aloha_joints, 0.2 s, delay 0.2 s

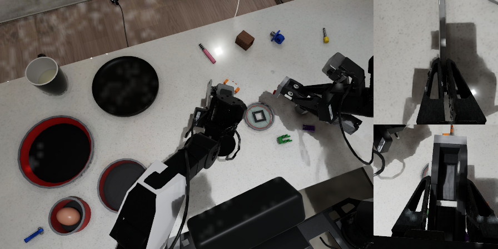R joints -14 69 -37 0 36 -20, 310 -302 170, 63 40 -67, 43 -90 -13, 34. L joints -56 143 -117 9 39 4, 409 -113 43, 67 -20 -71, -51 -83 -24, 6. Camera 186 51 718, 29 -13 -95, -41 -91 0
[-0.977, 2.501, -2.036, 0.162, 0.676, 0.064, 0.06, -0.246, 1.204, -0.651, -0.002, 0.633, -0.351, 0.34]

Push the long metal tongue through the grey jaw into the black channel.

[-0.982, 2.496, -2.028, 0.151, 0.679, 0.061, 0.00, -0.246, 1.204, -0.651, -0.002, 0.633, -0.351, 0.00]
